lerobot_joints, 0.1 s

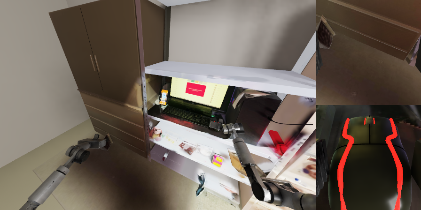R joints 129 -90 -57 -66 -26 49 26, 760 -492 42, 75 -38 -54, -46 -89 0, 63. L joints 69 101 -101 -79 12 43 -17, 664 439 -29, 80 -1 -61, -2 -100 -1, 72. Base. Camera 77 1 630, 86 0 -50, 1 -100 0
{"right_j1.pos": 129.4, "right_j2.pos": -90.3, "right_j3.pos": -56.6, "right_j4.pos": -66.0, "right_j5.pos": -25.8, "right_j6.pos": 48.9, "right_j7.pos": 25.8, "right_grip.pos": 87, "left_j1.pos": 69.3, "left_j2.pos": 101.2, "left_j3.pos": -101.0, "left_j4.pos": -79.3, "left_j5.pos": 12.1, "left_j6.pos": 43.2, "left_j7.pos": -17.1, "left_grip.pos": 100, "forward.pos": 0.0, "left.pos": 0.0, "turn_left.pos": 0.0}

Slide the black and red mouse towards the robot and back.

{"right_j1.pos": 129.4, "right_j2.pos": -90.3, "right_j3.pos": -56.6, "right_j4.pos": -66.0, "right_j5.pos": -25.8, "right_j6.pos": 48.9, "right_j7.pos": 25.8, "right_grip.pos": 85, "left_j1.pos": 69.3, "left_j2.pos": 101.2, "left_j3.pos": -101.0, "left_j4.pos": -79.3, "left_j5.pos": 12.1, "left_j6.pos": 43.2, "left_j7.pos": -17.1, "left_grip.pos": 100, "forward.pos": -0.2, "left.pos": 0.0, "turn_left.pos": 0.0}
